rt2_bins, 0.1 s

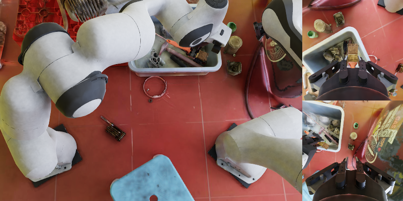R 339 -396 323, 0 1 -100, 21 -98 -1, 24. L 349 -186 181, 1 1 -100, -90 44 0, 32. Camera -138 11 1185, 28 -3 -96, -1 -100 2

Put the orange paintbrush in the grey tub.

0 128 128 128 128 128 128 181 137 128 108 128 128 130 255
